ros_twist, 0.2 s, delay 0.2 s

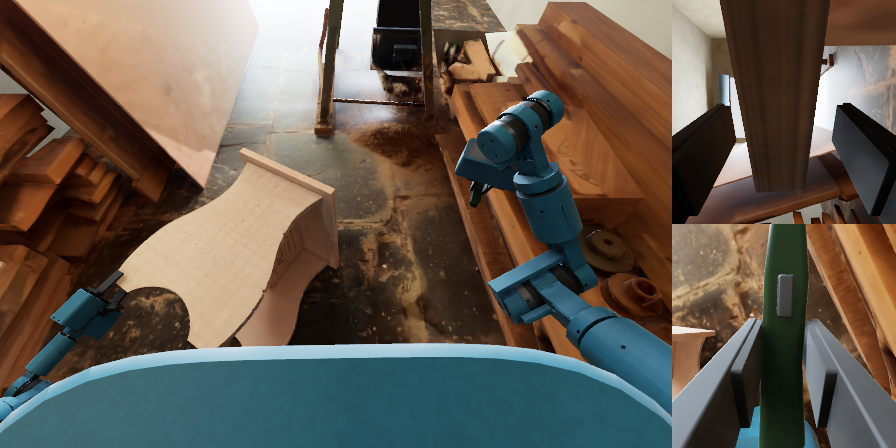R 549 -356 743, 36 -17 -92, -44 -90 -1, 21. L 437 609 495, 91 -42 -1, -1 0 -100, 54. Base. Camera 65 -1 1263, 59 -1 -81, -2 -100 -1

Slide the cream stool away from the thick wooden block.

right_twist: {linear: {x: 0.000, y: 0.000, z: 0.000}, angular: {x: 0.00, y: 0.00, z: 0.00}}
right_gripper: {position: 0.000}
left_twist: {linear: {x: -0.069, y: 0.029, z: 0.003}, angular: {x: -0.01, y: -0.02, z: -0.01}}
left_gripper: {position: 0.054}
cmd_vel: {linear: {x: 0.000, y: 0.000}, angular: {z: 0.00}}
